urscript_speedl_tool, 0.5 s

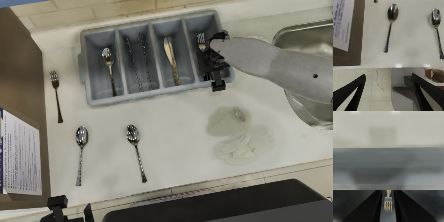R 153 946 451, -1 98 17, -99 2 -16, 21. L -268 881 -34, -9 82 56, 99 -1 16, 89. Camera 991, 0 96 29, 100 0 0

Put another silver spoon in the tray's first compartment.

speedl(in_tool([0.040, 0.061, -0.147, 0.06, 0.10, -0.03]), a=5) # right
rq_move(141) # right
speedl(in_tool([0.000, 0.000, 0.000, 0.00, 0.00, 0.00]), a=5) # left
rq_move(2) # left
